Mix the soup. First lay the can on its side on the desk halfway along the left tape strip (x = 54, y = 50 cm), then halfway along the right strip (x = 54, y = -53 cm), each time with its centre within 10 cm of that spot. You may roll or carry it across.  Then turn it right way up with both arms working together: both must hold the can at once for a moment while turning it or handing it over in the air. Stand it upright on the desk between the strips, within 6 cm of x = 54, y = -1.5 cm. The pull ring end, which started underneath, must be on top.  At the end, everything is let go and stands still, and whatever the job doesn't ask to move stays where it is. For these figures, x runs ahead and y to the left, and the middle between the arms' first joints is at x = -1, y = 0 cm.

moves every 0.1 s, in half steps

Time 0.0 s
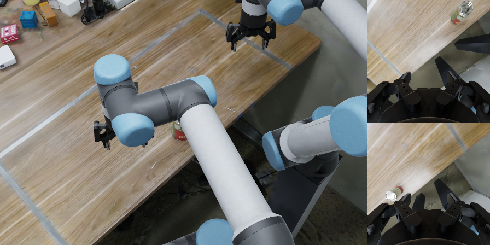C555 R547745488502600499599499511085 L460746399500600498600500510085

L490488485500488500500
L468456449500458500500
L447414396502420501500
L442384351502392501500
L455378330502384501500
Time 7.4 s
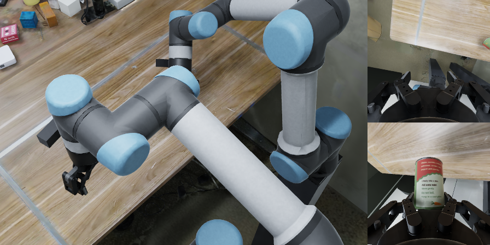C555 R492784457499566425582544538062 L449718362500600500553500585085

R379544510532452538490
R336554501538438548490
R299560481545428556490
R270562451546420563490
R252558417546416568490
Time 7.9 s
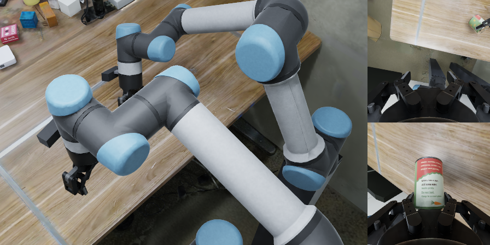C555 R450796453500587451528547584062 L449718362500600500553500585085

R248552378545414569490
R260542346543416568490
R284534323538424564490
R317524316532432558490
R357518326526444548490
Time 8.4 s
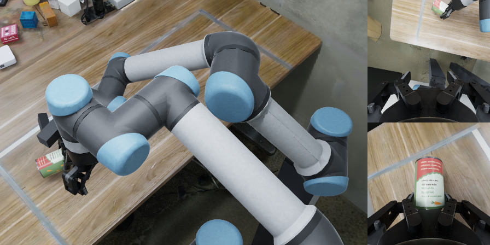C555 R403803421478593472459518590062 L449718362500600500553500585085

R400512356520458538490
R443508408513476523490
R476506460505490512490
R494504490
R498506499
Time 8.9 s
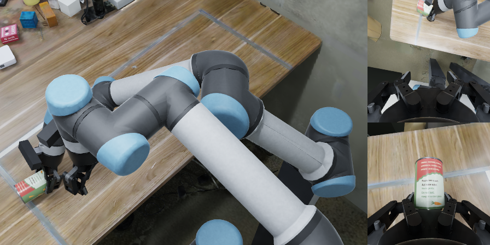C555 R390804401466591475441500581062 L449718362500600500553500585085

R498504499
R498504499
hold
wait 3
R500512500
R500524500
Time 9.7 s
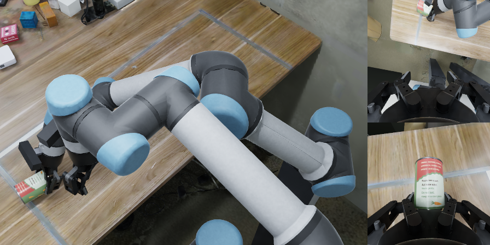C555 R389805401466590475441500581062 L449718362500600500553500585085

R500534500
R500534500
R503524499
R503520499
R503520499
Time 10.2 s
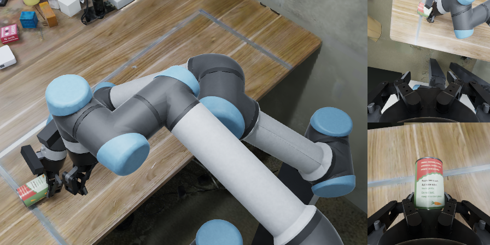C555 R389811401465590475441500581062 L449718362500600500553500585085

R503518499
R503512499
R503506499501500498523
R503504499501500498523
R502502501501500498523
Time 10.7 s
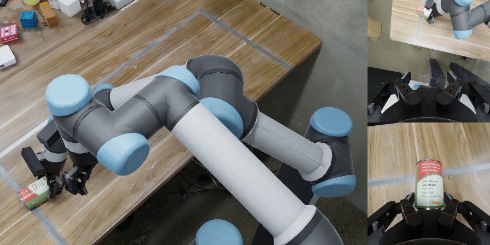C555 R389813401466591475441500581074 L449718362500600500553500585085

R502502501500500500518
R500508500
R500514500
R500512500
R502506501
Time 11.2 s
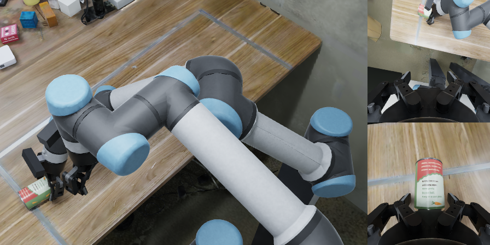C555 R389814401466591475441500581085 L449718362500600500553500585085

hold
hold
R500500500498500499460
R500500500498500499460
R500500500500500500460
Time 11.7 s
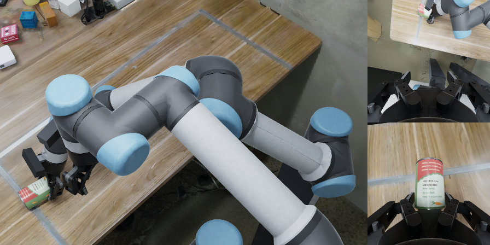C555 R389814401466590475441500581065 L449718362500600500553500585085

R502502501501500498460
R502490501501500498460
R502478501500500500460
R500468500500500500460
R497462501
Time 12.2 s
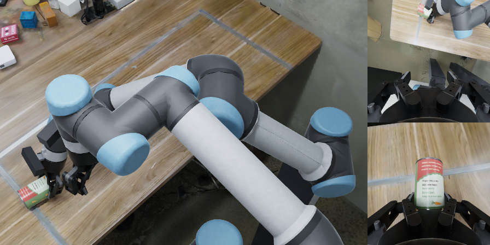C555 R390811401467591475441500581062 L449718362500600500553500585085

R497458501
R497456501
R497458501
R496470500
R496480500
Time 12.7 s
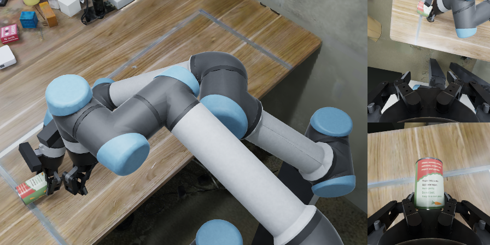C555 R390806401467591475441501581062 L449718362500600500553500585085

R497486501
R497486501
R497486501
R497490501
R498494499
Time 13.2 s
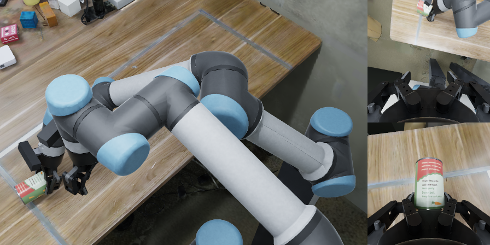C555 R390805401466591475441500581062 L449718362500600500553500585085

hold
hold
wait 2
R500500513
R502498551500504500490
R509498607500508500490
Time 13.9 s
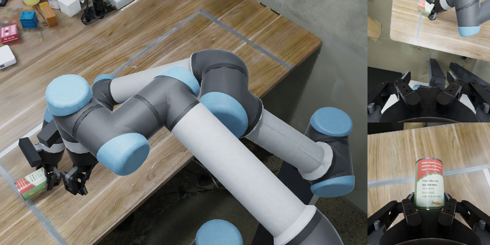C555 R389804404466591475441500581062 L449718362500600500553500585085

R520498665501514498490
R534498716501516498490
R555498757501520498490
R582498787501524498490
R613498806503528499490
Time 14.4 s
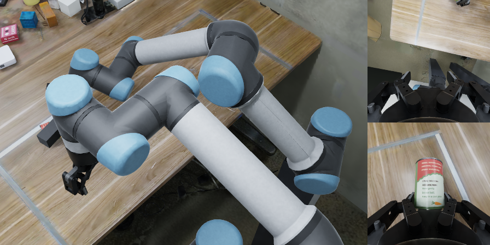C555 R402803460464591482455500589062 L449718362500600500553500585085

R582498698502518501490
R603498701500518500490
R639498727498522499490
R626500697501520498490
R644500684501520498490
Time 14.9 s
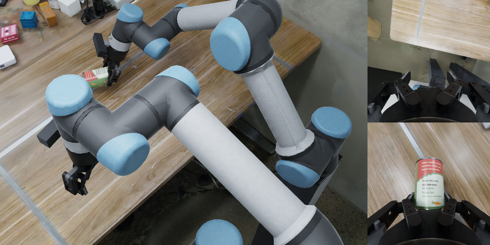C555 R428802508462592488470500595062 L449718362500600500553500585085

R683502696500524500490
R664502672500522500490
R674502650500522500490
R706504649500524500490
R682502630500522500490
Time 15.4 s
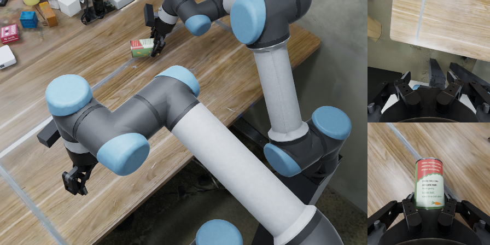C555 R471802547460592495488500599062 L449718362500600500553500585085

R681502602499522502490
R702504593499524502490
R774506611499532502490
R754506577502528501490
R729506550501526503490
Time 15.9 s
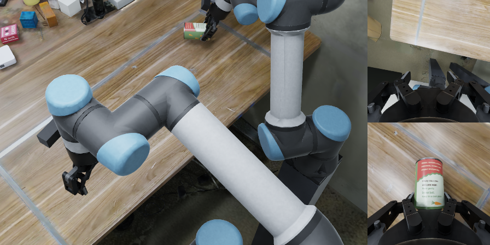C555 R516803567459591502507500600062 L449718362500600500553500585085

R701506528501524503490
R670506514499520502490
R635506502500516500490
R597506497500512500490
R557506494500508500490
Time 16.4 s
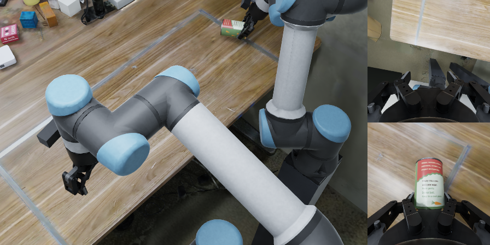C555 R553804570459591509522500598062 L449718362500600500553500585085

R524504497
R506504497
R501504498
R501504498
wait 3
R501514498
R500526500
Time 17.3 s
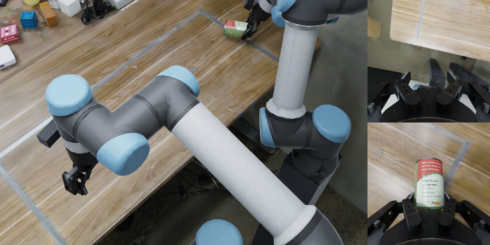C555 R556805570459591510523500597062 L449718362500600500553500585085

R500536500
R498536499
R499526497
R499522497
R499520497
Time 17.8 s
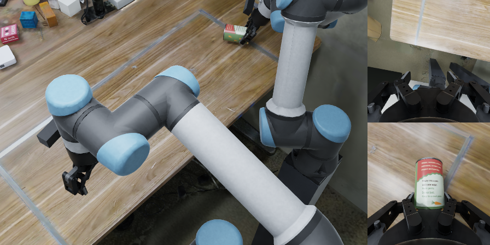C555 R556811570459591510523500597062 L449718362500600500553500585085

R499518497
R499512497
R498508499499500502523
R498506499499500502523
R499504497500500500523
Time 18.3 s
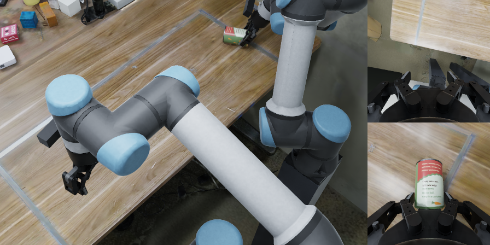C555 R556812570459591510523500597067 L449718362500600500553500585085

R501502498500500500518
R500508500
R497512501
R498512499
R498506499
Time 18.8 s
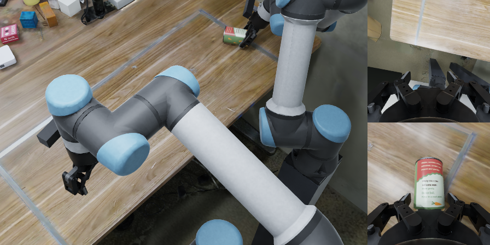C555 R556814570459590510523500597085 L449718362500600500553500585085

hold
hold
R501502498500500500460
R501502498500500500460
R501502498500500500460
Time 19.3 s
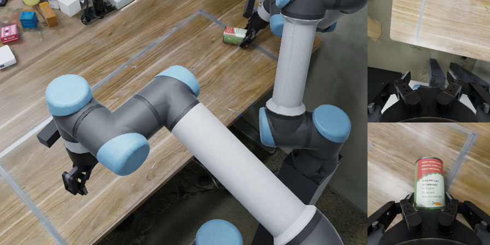C555 R556814570459590510523500597068 L449718362500600500553500585085

R498500499498500499460
R500490500498500499460
R500478500500500500460
R500466500500500500460
R500462500
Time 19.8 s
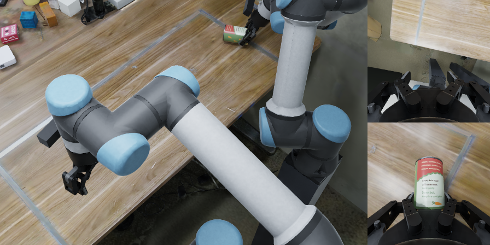C555 R556811570459591509523501597062 L449718362500600500553500585085

R502462501
R501462503
R500466504
R501476503
R501488503
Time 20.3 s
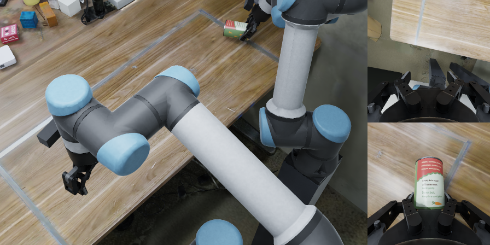C555 R556805570459591509523501597062 L449718362500600500553500585085

R501492503
R501494503
R501494503
R501494503
R501496503
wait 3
R478500486500494504490
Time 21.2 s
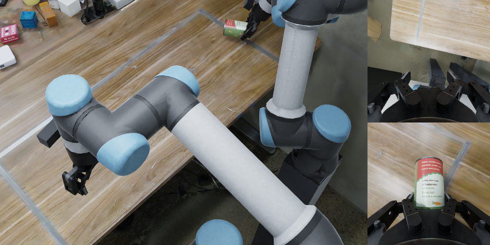C555 R556804570459591509523501597062 L449718362500600500553500585085

R421504449497476514490
R346506390492452532490
R287500329489432546490
R265488283487424559490
R349490351491450538490
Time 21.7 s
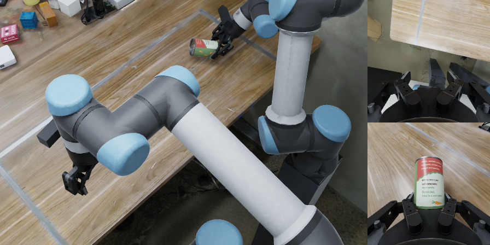C555 R518803539436574481480507598062 L449718362500600500553500585085

R362480342491454543490
R364470325489456546490
R340458278486450560490
R387460326488464548490
R435474388493480530490
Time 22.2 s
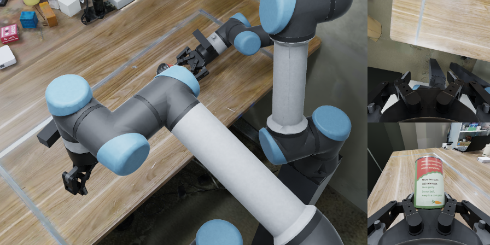C555 R490796501424545454448501586062 L449718362500600500553500585085

R473490449497490514490
R493500483
R500502496
R500502496
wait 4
L496504512
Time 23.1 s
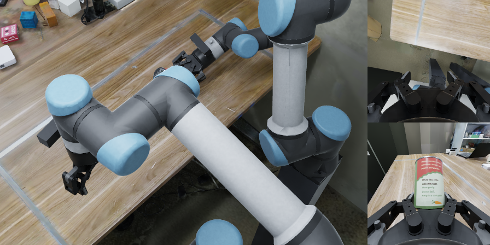C555 R488795497423542451446500584062 L449718362500600500553500585085

L487512545505502496500
L475524593511506492500
L466538643518510487500
L465552683524514485500
L471568716528516481500
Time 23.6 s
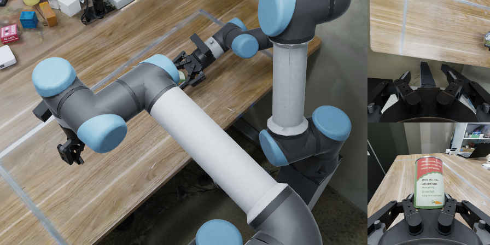C555 R488795497423542451446500584062 L443725390508599513557485580085

L484584741531518476500
L502596755533520472500
L526606757532522470500
L548614748530524469500
L570620733529524468500
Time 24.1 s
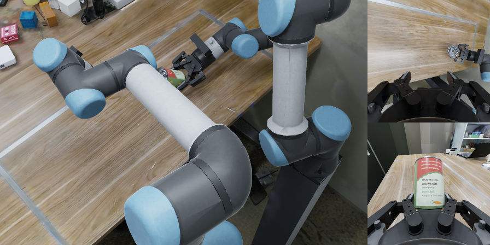C555 R488795497423542451446500584062 L445744442530590533562456564085

L585622709529524468500
L599618680526524469500
L602610648523524469500
L600598615517520473500
L589584584514516478500
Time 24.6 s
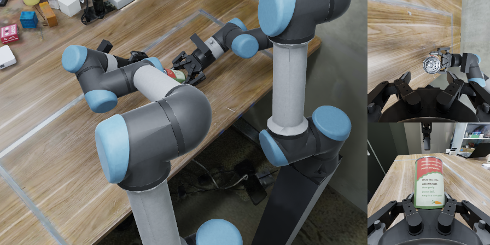C555 R488795497423542451446500584062 L468771483558570542557428540085

L572564557509512482500
L547542532506510489500
L522522514501504494500
L507510504
L504504502
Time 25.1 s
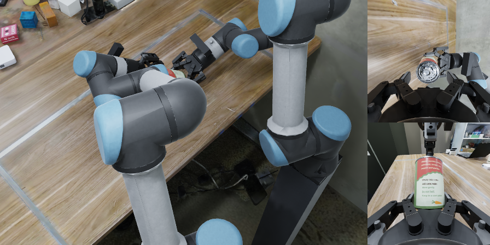C555 R488795497423542451446500584062 L475777489564564542554423534085

L503504499
L503506499
L503504499
L503504499
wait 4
L514514508
L541540517
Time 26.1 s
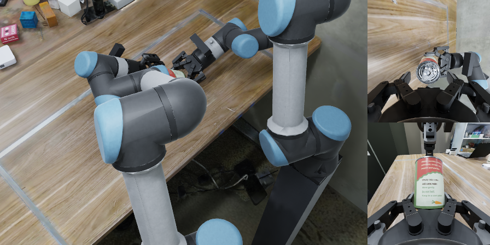C555 R488795497423542451446500584062 L477779490565564541554423535085

L552550521
L535534512
L512510504
hold
hold
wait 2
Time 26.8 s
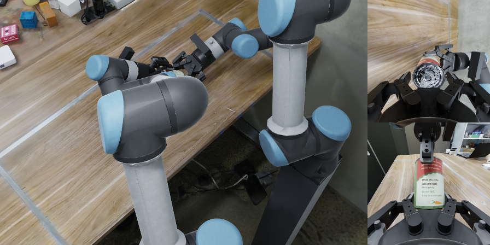C555 R488795497423542451446500584062 L482785492565564541554423535085

L498500499500500500478
L498500499500500500478
L498500499500500500479
L498500499500500500495
hold
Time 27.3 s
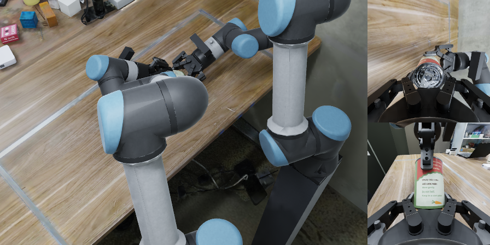C555 R488795497423542451446500584062 L482785492565564541554423535063

hold
L500500500500500500460
L500500500500500500460
L500500500500500500460
hold
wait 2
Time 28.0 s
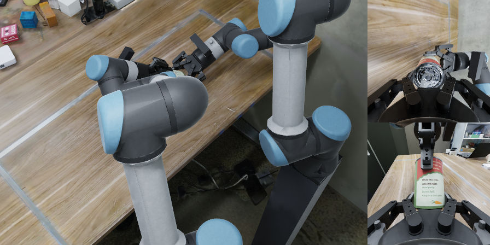C555 R488795497423542451446500584062 L482785492565564541554423535062

R500500500500500500523
R500500500500500500523
R500500500500500500523
R500500500500500500518
hold
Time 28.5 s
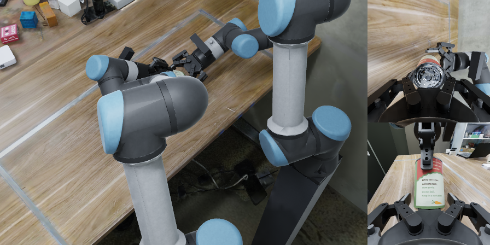C555 R488795497423542451446500584085 L482785492565564541554423535062

hold
hold
L495500497496500507490
L488502496492500514490
L480502491485500524490
L476500489481500531490
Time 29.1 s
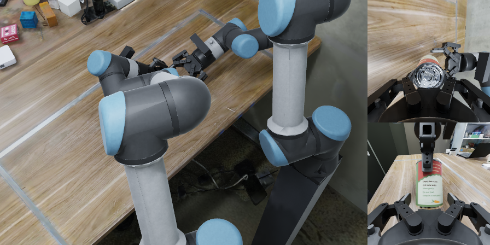C555 R488795497423542451446500584085 L480786490558573536561432540062

L474500489479502534490
L475500491480502537490
L475500491481502535490
L475500491480500537490
L475502491479500534490
